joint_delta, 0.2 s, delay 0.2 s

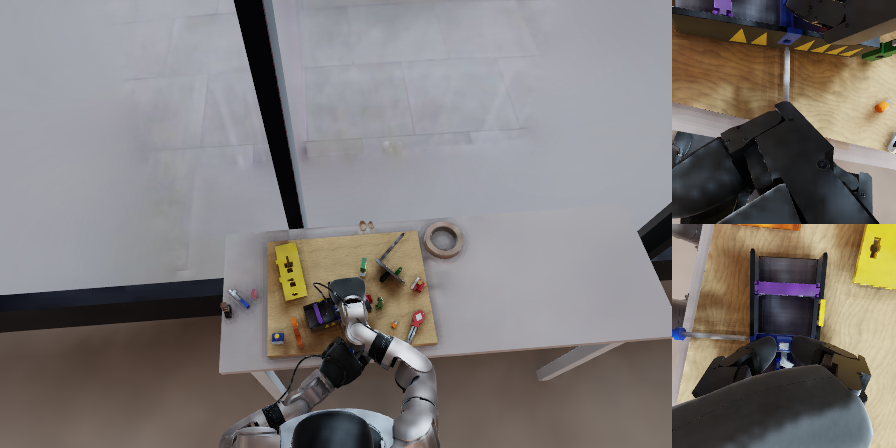R joints -49 -17 56 13 -34 51 21, 343 -13 63, -8 19 -98, 94 35 -1, 13, tips -11 67 125, -10 88 122, -47 34 57. L joints -10 25 -61 -12 98 15 4, 221 -41 48, 36 -25 -90, 28 -89 36, 11, tips 22 69 118, 26 87 123, 51 33 44. Camera -41 -21 1173, 49 0 -87, -3 -100 -2

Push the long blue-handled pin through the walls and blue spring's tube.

R500502500508500496497487t500500500i500501500 L500500500500500500500489i500500500
